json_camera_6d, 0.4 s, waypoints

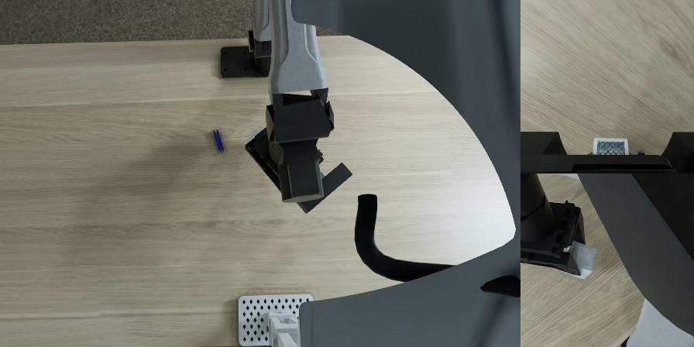R 7 -53 761, -7 21 98, -76 62 -19, 36. Camera 769, -1 -29 -96
{"arm": {"position": [0.007, -0.053, 0.761], "rotation": [0.641, 0.758, -0.116, -0.764, 0.618, -0.186], "gripper": 0.036}}

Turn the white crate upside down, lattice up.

{"arm": {"position": [0.010, -0.049, 0.760], "rotation": [0.636, 0.601, -0.484, -0.744, 0.643, -0.181], "gripper": 0.000}}
